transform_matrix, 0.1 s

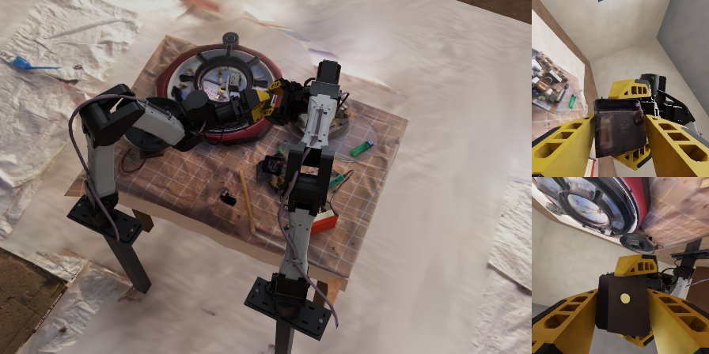R 411 -21 243, -1 90 -43, -93 -17 -33, 54. L 407 -15 245, 66 -73 15, -31 -9 94, 58. Camera -401 -417 1281, 48 24 -84, 45 -90 0
right matrix: 0.366 -0.931 -0.009 0.411 -0.401 -0.166 0.901 -0.021 -0.840 -0.326 -0.434 0.243; gripper: 0.054
left matrix: 0.679 -0.314 0.664 0.407 0.673 -0.094 -0.733 -0.015 0.293 0.945 0.148 0.245; gripper: 0.058

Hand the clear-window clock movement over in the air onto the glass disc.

right matrix: 0.372 -0.928 -0.010 0.410 -0.398 -0.170 0.902 -0.022 -0.839 -0.332 -0.432 0.245; gripper: 0.014
left gripper: 0.080
